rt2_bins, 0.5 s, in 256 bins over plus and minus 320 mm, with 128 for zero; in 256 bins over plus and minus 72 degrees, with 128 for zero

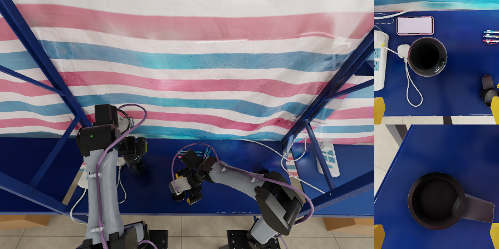R 193 62 73, -10 43 -90, 89 45 12, 93. L 270 275 310, 45 0 -89, -1 -100 -1, 93. Camera -71 71 876, 62 -2 -78, 0 -100 3

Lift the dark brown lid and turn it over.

0 128 128 128 128 128 128 0 128 128 128 128 128 128 0
